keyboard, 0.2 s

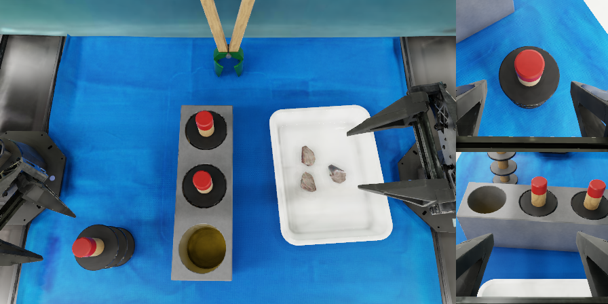R 172 385 108, -93 37 -6, -6 0 100, 67. L -266 473 15, 60 70 -39, -54 -1 -84, 69. Camera 676, -1 96 29, 100 1 0

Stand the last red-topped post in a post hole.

L> f4 s1
